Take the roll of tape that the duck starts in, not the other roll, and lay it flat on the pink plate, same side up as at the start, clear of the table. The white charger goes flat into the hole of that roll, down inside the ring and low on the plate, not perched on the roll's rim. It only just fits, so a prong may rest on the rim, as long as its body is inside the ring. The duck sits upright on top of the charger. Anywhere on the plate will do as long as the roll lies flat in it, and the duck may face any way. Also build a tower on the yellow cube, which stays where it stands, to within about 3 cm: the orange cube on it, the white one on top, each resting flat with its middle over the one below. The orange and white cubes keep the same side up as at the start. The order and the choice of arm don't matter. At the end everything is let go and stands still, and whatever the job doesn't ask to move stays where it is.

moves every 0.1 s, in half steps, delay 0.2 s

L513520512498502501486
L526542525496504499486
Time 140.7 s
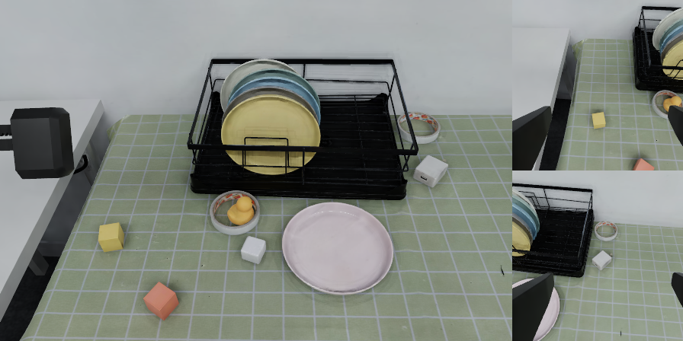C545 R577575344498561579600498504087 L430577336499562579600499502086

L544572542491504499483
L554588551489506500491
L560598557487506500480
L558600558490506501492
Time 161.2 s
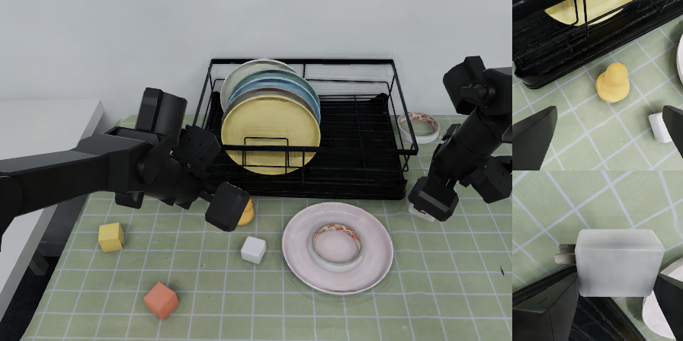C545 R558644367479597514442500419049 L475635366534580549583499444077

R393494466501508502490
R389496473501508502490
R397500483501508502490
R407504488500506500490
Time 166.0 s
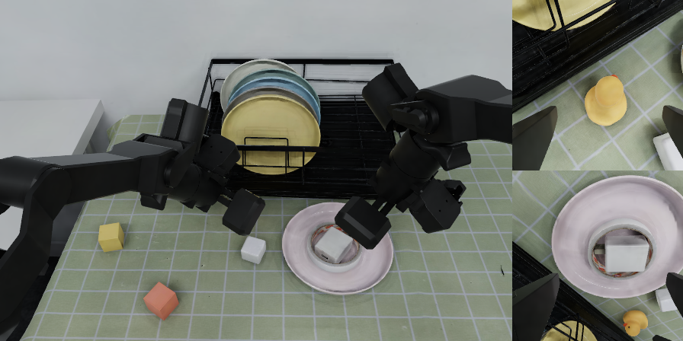C545 R540630352480596518435501424088 L482644371538580546578499438077

R601424475
R589432477
R564448484
R548462487
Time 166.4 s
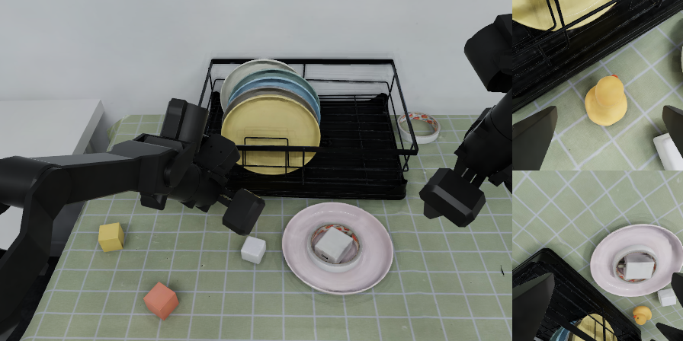C545 R561614347480596517435500424086 L482644371538580546578499438077

R523480494
R508492499
hold
hold
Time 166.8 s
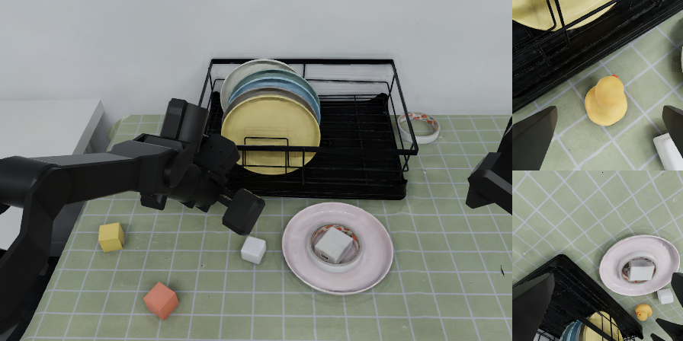C545 R567609346480596517435500424086 L482644371538580546578499438077

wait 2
L510524509500500500494
L516550516500500500494
L512560517
L509554514
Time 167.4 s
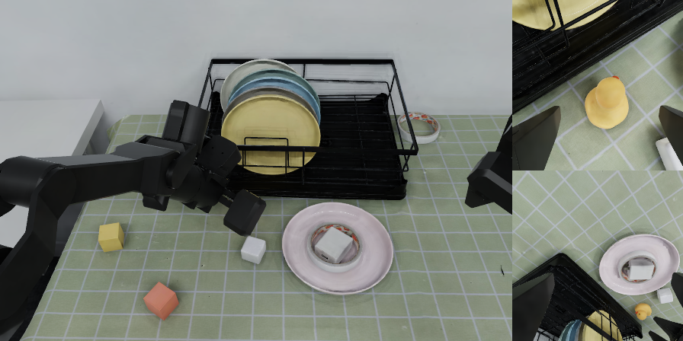C545 R567609346480596517435500424086 L483648372538580546578498438069

L506540511
L504530505
L501516502500500500466
L498506501500500500466
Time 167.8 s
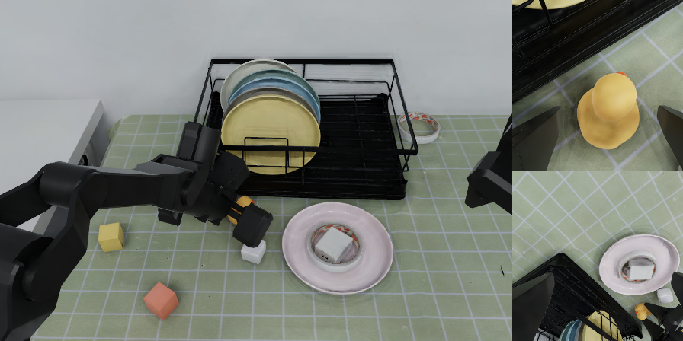C545 R567609346480596517435500424086 L485657374538580546578499438070

L498500501500500500479
hold
hold
hold
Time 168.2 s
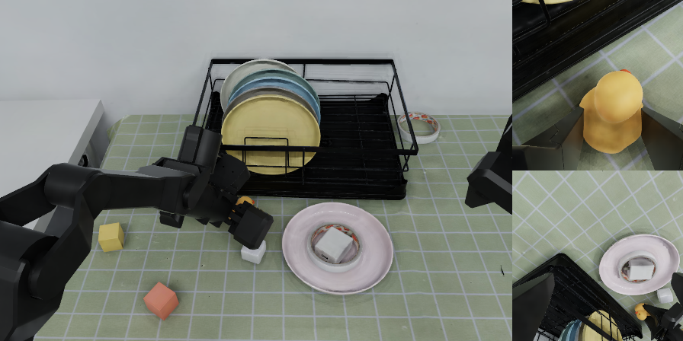C545 R567609346480596517435500424086 L485658374538580546578499438037

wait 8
L502478499
L506454494
L540444469
L576448444
L602468422500502500500
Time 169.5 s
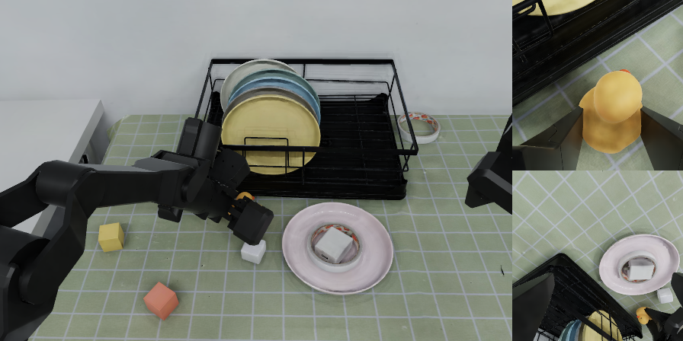C545 R567609346480596517435500424086 L487651372538580546578499438037

L609478413499504498500
L601484420
L593484427
L566488447
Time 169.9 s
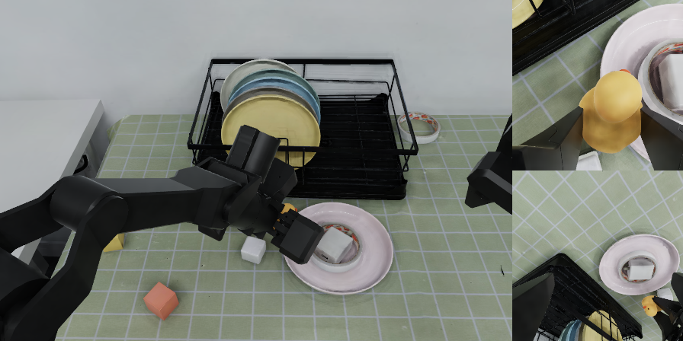C545 R567609346480596517435500424086 L509646356540580545577498436037

L550490461500502500500
L524494483
L509496495
hold
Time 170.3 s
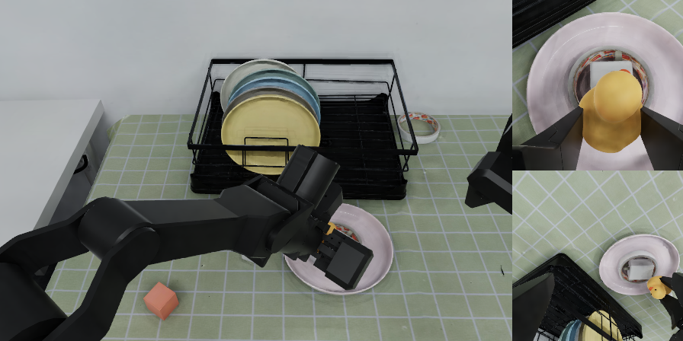C545 R567609346480596517435500424086 L519644348540580545576499435037

hold
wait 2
L514502516
L528508532
L527516529
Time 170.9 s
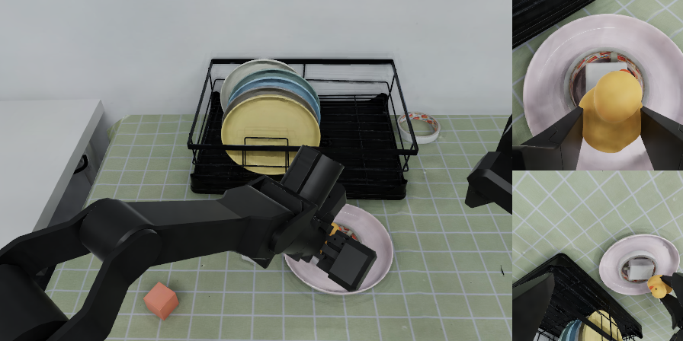C545 R567609346480596517435500424086 L520644349540580545576499435037

L517526519
L507526508
L503522503
L500512500500500500528
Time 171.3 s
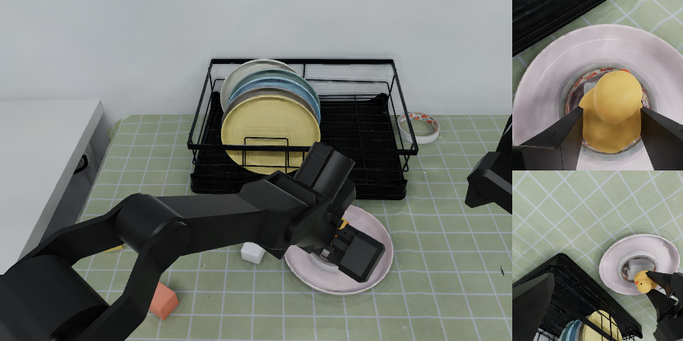C545 R567609346480596517435500424086 L524648353539580545576499435037

L500504500500500500528
L500500500500500500516
hold
hold
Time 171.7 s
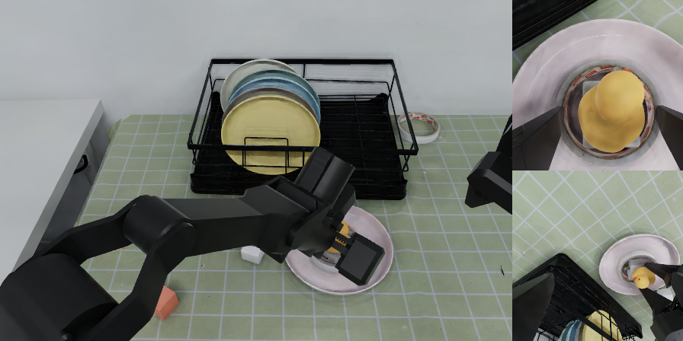C545 R567609346480596517435500424086 L524649353540580545576499435067

hold
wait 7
L496478495
L492454490
L481434483
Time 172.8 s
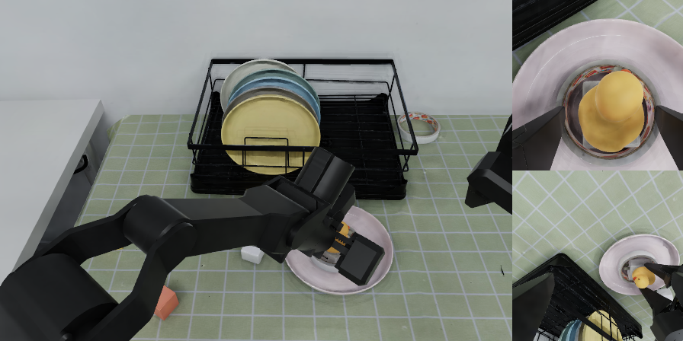C545 R567609346480596517435500424086 L523648353539580545576499435066

L472428480
L432454469497498503500
L398482462494496506500
L375510457492496507500
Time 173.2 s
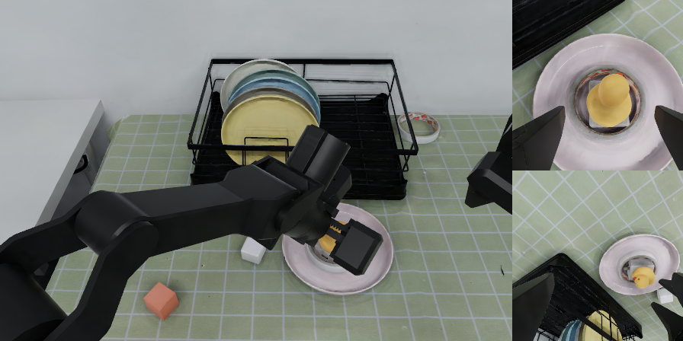C545 R567609346480596517435500424086 L517635349539580545577499436066

L371516458492496507500
L368520457492496507500
L366520458492496507500
L370522455492496507500
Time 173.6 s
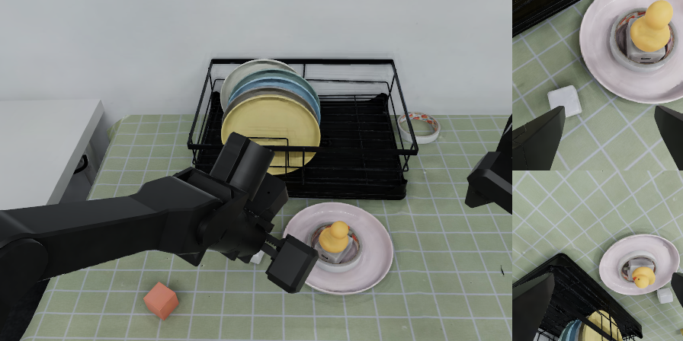C545 R567609346480596517435500424086 L491637340533585542579499439066

L368520457494496506500
L383516463493496505500
L395514467493498505500
L424510476495498504500
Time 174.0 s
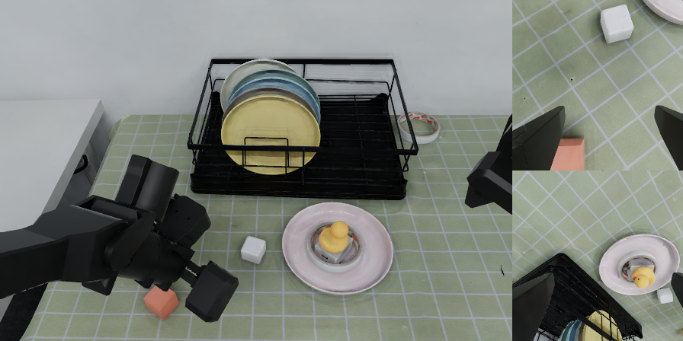C545 R567609346480596517435500424086 L465641332528588538581499441066

L442508480
L473502490
L492502496
hold
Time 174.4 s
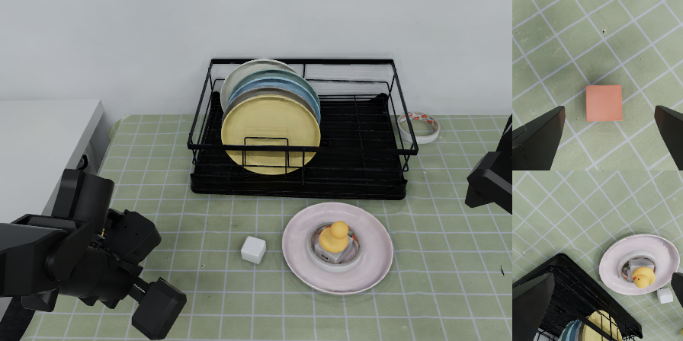C545 R567609346480596517435500424086 L453642328527589536582499442066

hold
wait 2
L505524507500498500494
L507550513500496500494
L507560513
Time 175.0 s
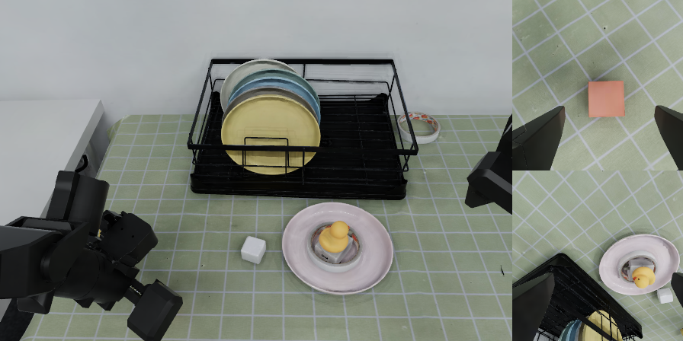C545 R567609346480596517435500424086 L454644328527589536581499442062

L506554511
L505542507
L501532504
L499516503500498500464
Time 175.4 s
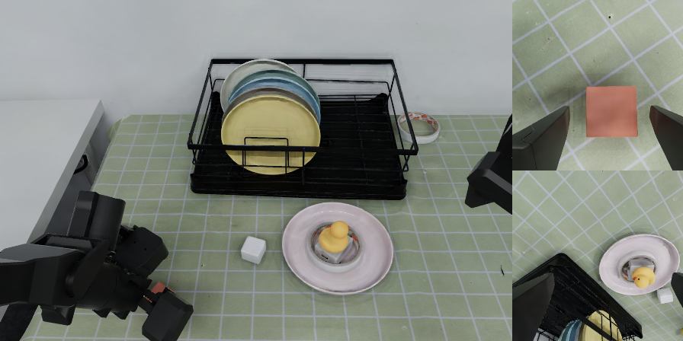C545 R567609346480596517435500424086 L455654330527589537582499443059

L498504501500498500464
L500500500500498500478
L500500500500500500494
L499498503501500502494
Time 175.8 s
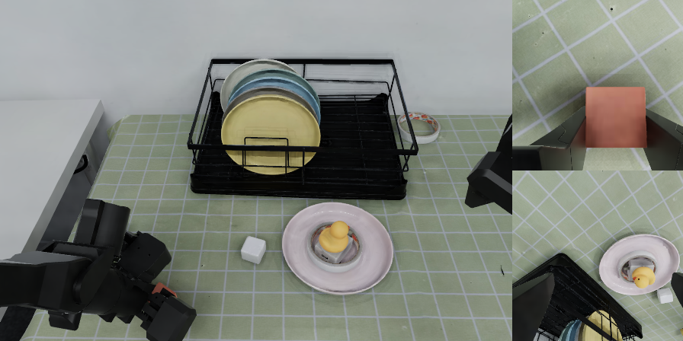C545 R567609346480596517435500424086 L455656330526589537583499444029

L498500501501500502494
L500500500500500500504
hold
hold
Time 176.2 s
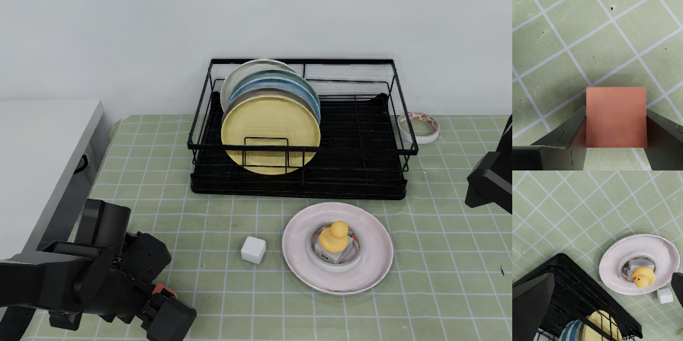C545 R567609346480596517435500424086 L455656330526589537583499444029

hold
L499478503
L498458501
L479448520500480500500
L462450537500460500500
L445460549502444499500
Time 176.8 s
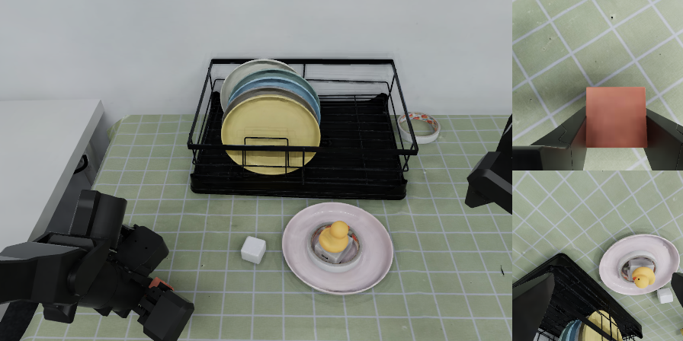C545 R567609346480596517435500424086 L454650331525589537584498446029

L438472553502440499500
L434480555500438500500
L437484556499438498500
L443486548499444498500
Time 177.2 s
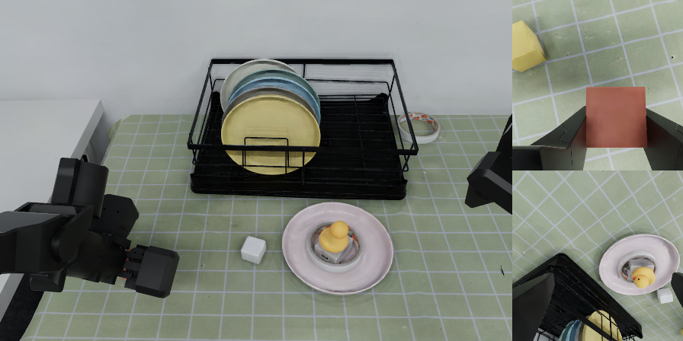C545 R567609346480596517435500424086 L442644342508589545599499485029

L451486543500452500500
L462490530500464500500
L473492524500474500500
L485498512499486498500
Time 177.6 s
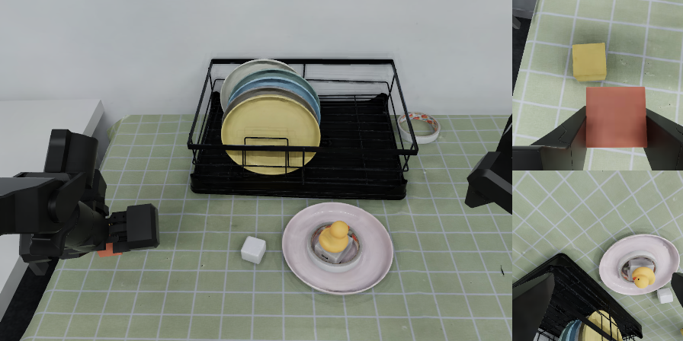C545 R567609346480596517435500424086 L432641350492589545598499519029

L495500504
hold
hold
hold
